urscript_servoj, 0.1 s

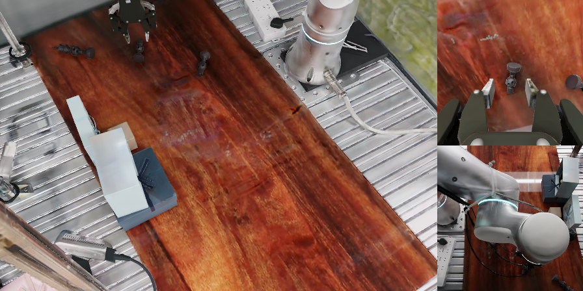R joints -57 -26 37 122 -22 52 -76, 443 -260 107, 2 3 -100, 95 -32 1, 45. Camera 637 550 1007, -23 -39 -89, -88 47 2
servoj([-1.0025, -0.4516, 0.6504, 2.1300, -0.3907, 0.9054, -1.3327])
rq_move(136)

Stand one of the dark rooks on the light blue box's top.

servoj([-1.1079, -0.5298, 0.6506, 2.0482, -0.2991, 0.8851, -1.4060])
rq_move(137)
